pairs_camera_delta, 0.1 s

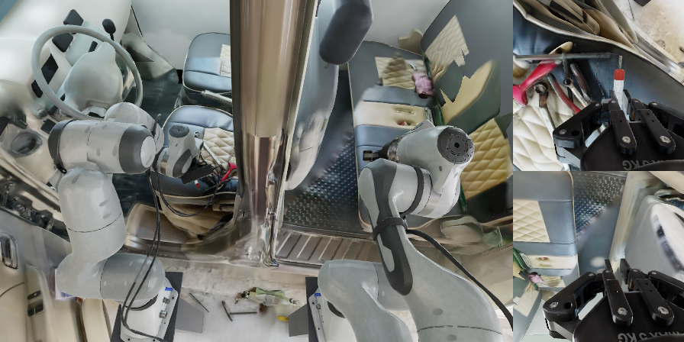R 347 -36 876, -3 3 100, -100 -4 -3, 18. L -271 31 1314, -3 49 87, -90 37 -24, 14. Camera 1215, 2 -49 -87

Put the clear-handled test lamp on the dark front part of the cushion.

R: grip=-1 | L: position x=-2 y=-21 z=-23 rotation rx=-0.2 ry=+0.1 rz=-0.1 grip=-14
